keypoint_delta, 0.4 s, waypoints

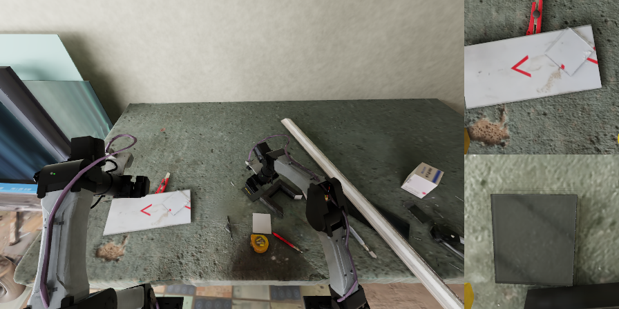R 118 748 547, -17 96 21, 79 1 62, 94. L -333 502 358, -3 86 51, 100 3 1, 94. Camera 822, -1 71 71, 100 1 0

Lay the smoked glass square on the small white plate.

R480553501499501504504500499
